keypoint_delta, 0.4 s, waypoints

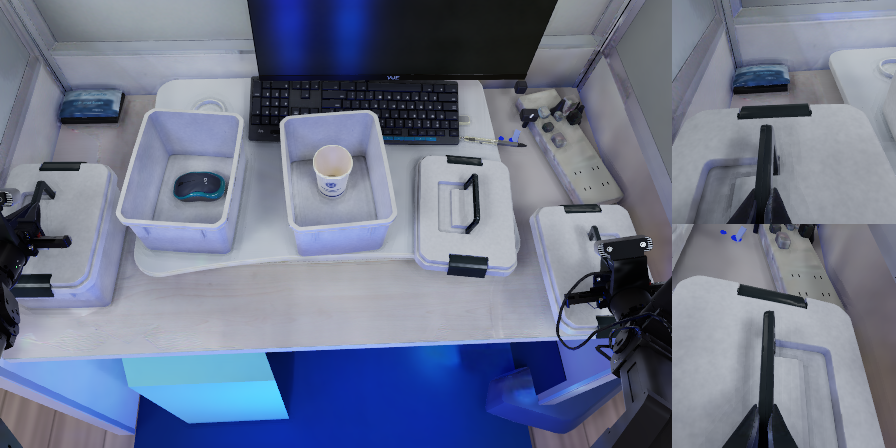R 475 787 357, 10 49 87, 96 -27 5, 7. L -465 736 418, -1 32 95, 100 -2 2, 7. Camera 863, 2 88 48, 100 -3 0

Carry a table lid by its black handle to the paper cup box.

R490474498510499501497502500 L499499500528499501470500500
